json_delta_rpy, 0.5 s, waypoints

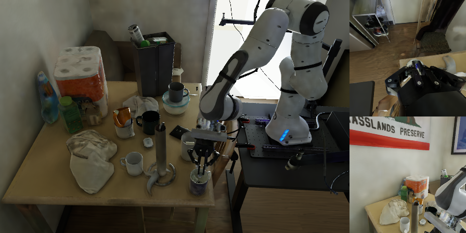R 424 327 131, 8 61 -78, 99 -12 0, 16. Camera 529 982 1000, 1 -75 -66, -100 -3 2

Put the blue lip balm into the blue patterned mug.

{"arm": {"position": {"x": 0.0, "y": 0.0, "z": -20.0}, "rotation": {"roll": -0.7, "pitch": 0.0, "yaw": -0.3}, "grip": 0.00}}
